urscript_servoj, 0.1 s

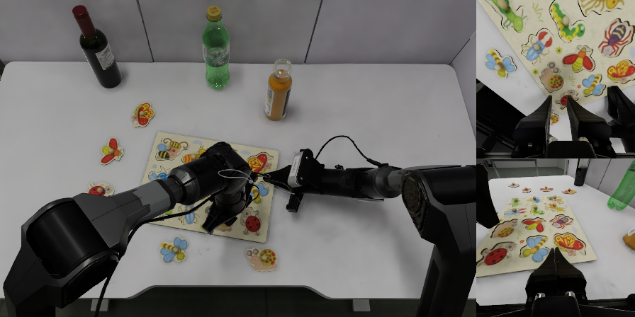R joints 8 130 -53 -78 -54 20, 361 -78 17, 24 85 -46, 96 -27 0, 0. L joints -50 117 -82 -2 58 -99, 263 6 61, -2 -5 -100, 79 -61 1, 26. Camera 9 -3 847, 44 0 -90, 1 -100 1
servoj([0.1332, 2.2634, -0.9222, -1.3576, -0.9496, 0.3493]) # right
rq_move(255) # right
servoj([-0.8720, 2.0400, -1.4338, -0.0265, 1.0091, -1.7210]) # left
rq_move(187) # left

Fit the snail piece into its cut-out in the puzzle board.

servoj([0.1308, 2.2698, -0.9193, -1.3679, -0.9276, 0.3514]) # right
servoj([-0.9749, 2.0371, -1.4601, 0.0148, 1.0540, -1.7058]) # left
rq_move(185) # left
